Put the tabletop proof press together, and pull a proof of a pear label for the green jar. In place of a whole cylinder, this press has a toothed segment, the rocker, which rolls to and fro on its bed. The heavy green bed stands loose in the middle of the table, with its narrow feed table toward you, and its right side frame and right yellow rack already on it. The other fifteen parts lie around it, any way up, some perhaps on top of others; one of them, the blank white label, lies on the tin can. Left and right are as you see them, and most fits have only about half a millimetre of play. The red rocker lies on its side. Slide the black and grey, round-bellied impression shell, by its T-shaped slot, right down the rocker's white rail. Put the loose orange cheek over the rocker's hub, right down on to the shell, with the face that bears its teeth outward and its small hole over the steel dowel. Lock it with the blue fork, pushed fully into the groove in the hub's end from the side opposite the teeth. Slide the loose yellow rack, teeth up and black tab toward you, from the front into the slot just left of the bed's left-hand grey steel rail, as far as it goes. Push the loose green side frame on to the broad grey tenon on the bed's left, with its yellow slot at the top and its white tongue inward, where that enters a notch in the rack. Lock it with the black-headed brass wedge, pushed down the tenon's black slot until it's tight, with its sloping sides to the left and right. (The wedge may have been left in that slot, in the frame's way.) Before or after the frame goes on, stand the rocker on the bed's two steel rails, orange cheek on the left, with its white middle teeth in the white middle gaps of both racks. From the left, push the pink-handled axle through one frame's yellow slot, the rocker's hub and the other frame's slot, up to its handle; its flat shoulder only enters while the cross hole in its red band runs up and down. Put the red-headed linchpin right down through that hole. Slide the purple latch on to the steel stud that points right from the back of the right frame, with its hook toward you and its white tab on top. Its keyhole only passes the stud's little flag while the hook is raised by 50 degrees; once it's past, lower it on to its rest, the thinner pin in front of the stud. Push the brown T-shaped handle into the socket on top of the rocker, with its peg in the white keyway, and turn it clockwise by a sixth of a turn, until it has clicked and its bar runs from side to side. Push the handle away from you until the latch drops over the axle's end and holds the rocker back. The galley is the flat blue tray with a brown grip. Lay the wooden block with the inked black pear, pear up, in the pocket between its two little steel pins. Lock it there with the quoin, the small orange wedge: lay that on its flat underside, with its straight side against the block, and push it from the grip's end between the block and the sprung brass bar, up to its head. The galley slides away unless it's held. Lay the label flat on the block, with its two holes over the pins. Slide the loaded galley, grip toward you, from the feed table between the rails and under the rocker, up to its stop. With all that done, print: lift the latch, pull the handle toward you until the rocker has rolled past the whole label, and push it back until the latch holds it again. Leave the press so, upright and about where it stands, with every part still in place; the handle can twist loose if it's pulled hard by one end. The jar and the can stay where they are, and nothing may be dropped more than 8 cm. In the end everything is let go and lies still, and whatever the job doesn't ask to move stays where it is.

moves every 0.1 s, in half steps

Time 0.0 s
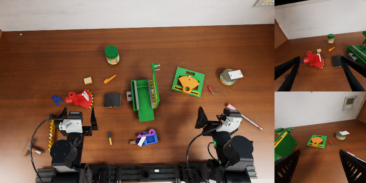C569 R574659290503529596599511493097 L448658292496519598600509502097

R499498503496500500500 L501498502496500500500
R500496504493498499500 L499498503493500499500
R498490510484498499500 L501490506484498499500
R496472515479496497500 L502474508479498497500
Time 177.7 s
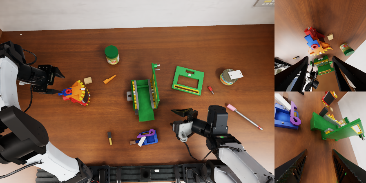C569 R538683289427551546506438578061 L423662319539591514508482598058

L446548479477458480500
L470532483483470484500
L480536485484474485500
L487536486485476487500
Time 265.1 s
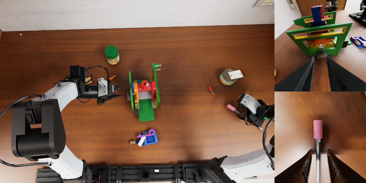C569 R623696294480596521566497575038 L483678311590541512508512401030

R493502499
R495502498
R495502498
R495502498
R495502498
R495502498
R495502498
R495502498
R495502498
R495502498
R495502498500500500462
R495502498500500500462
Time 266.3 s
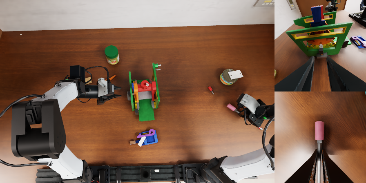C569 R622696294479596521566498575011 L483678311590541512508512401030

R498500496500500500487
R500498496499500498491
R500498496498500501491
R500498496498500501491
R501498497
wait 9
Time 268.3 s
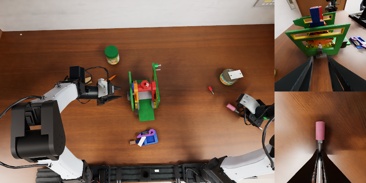C569 R622696294479596520566499575010 L483676310590541513509511401035

R498452505509498491491 L497426466489484501500
R479428508518494487491 L496404453483476501500
R459414511527488487491 L495396443476472500500
R430410511534480488491 L492402437471468500500
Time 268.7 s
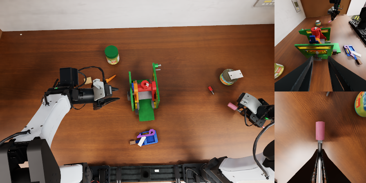C569 R618687293485596525563490577010 L482659302588543520519508402035

R409410514540472492491 L492412437470466501500
R406420516540470496491 L492442442470466501500
R411428518539472499491 L492466446470468501500
R417438517535474499491 L492484451469470499500
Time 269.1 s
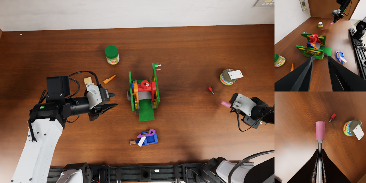C569 R605675294486591539552473581010 L482647292584546529533499406035

R416440513533474500491 L496498453469470499500
R415438512533474500491 L500506458471472500500
R418438510531474501491 L503512459471474500500
R417438511532474502491 L506518471476478500500
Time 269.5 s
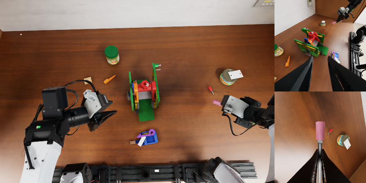C569 R593666295483586548540461583010 L482646285579549536546490412035

R417440511532474502491 L512520479478482501500
R416442509532476502491 L515522484480484500500
R415440507530478503491 L514520493485488501500
R417440506530478503491 L513518500488492499500
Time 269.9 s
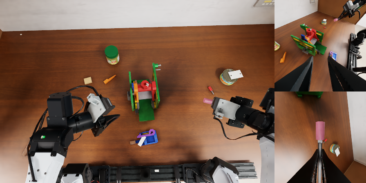C569 R581657295478579558527448581010 L484648283577551538551486415035

R418442505529480504491 L511516504491494500500
R418444505529480504491 L507514501492496502500
R417446506530478503491 L506510499492498502500
R426452506529482504491 L504506500
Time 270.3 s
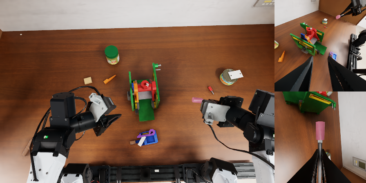C569 R567649296470570565514436575010 L485650283577552538552484416035

R427464504528482502491 L504506500
R422474504527482501491 L504504500
R435482502522486500491 L504504500
R436490501522488500491 L503504501
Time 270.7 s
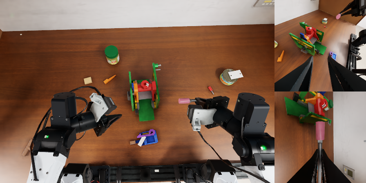C569 R554645296462561570504426567010 L486650283576553537553483417035

R433498503526486499491
R441500501524488500491
R442502503523490498491
R436500506528488498491
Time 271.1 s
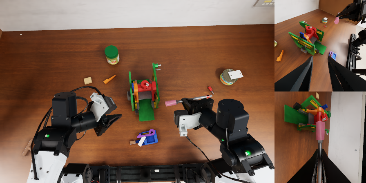C569 R541646296454552572495417556010 L486650283576553537553482417035

R446498503523490498491
R445502501523490498491
R436498506528488498491
R444498504525488497491
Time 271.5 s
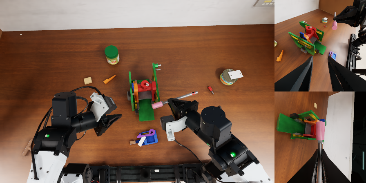C569 R528646296446541573489410543010 L486651283576553537553482417035

R444506504523488493491
R436504506528484493491
R442500503526484494491
R444506502525484493491
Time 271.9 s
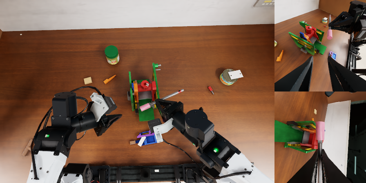C569 R517648296440535572483406531010 L486651283576553537553482417035

R441500501528484493491
R443502501527484492491
R466502498519490493491
R471496500518492496491
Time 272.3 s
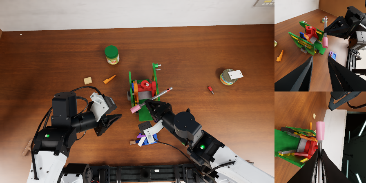C569 R508650296435530570478405520010 L486651283576553537553482417035

R471490500519492498491
R469492499517490499491
R473494499514492498491
R478492500513492498491
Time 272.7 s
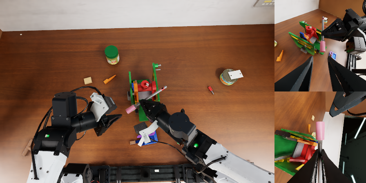C569 R504651296432527569475404513010 L486651283576553537553482417035

R482488500513494500491
R482484500514494502491
R481484498512494501491
R481488498512494501491
